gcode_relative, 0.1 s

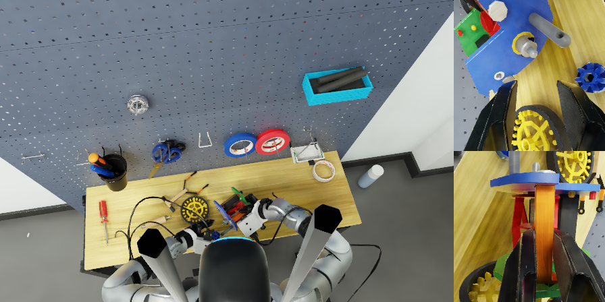R 272 -52 106, 16 58 -80, 68 52 52, 13. L 240 48 77, 48 -68 -55, -68 11 -73, 33. Camera 6 17 1128, 43 -3 -90, -4 -100 1

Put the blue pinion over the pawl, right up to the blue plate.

T1 G91 G1 X0.0 Y0.0 Z0.0 A0.0 B0.0 C0.0 S0.0
T2 G91 G1 X-2.2 Y0.2 Z-1.7 A-1.5 B3.0 C2.5 S41.4
